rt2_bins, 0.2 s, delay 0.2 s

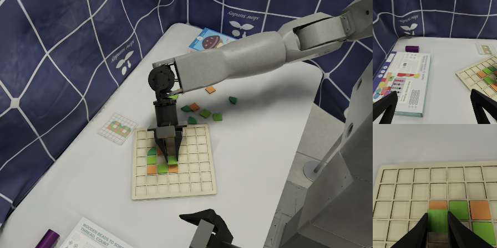R 477 115 37, -41 59 -70, 86 50 -8, 24. L 353 336 177, 93 0 -36, 1 -100 2, 89. Camera 274 453 757, 24 -52 -82, -90 -43 0

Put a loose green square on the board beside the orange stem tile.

0 128 128 128 128 128 128 204 128 128 128 128 128 128 2
